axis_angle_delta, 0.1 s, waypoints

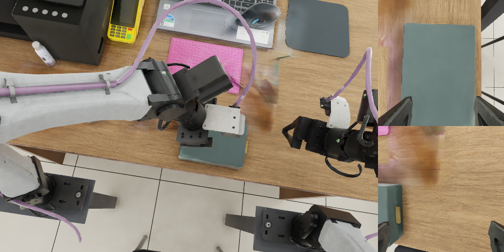R 210 -273 109, 32 28 -90, 0 -96 -29, 89. L 180 -49 120, -1 -47 -88, -100 -1 2, 55. Camera 3 11 705, 30 -2 -95, 15 -99 7

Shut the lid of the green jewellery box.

done
